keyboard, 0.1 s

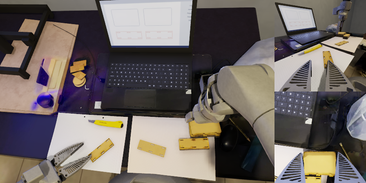R 127 771 234, 0 99 14, 100 -1 7, 107. L -321 793 130, 74 33 59, 61 5 -79, 50. Camera 812, -13 90 42, 99 15 0

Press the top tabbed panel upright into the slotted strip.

R> s1 x9
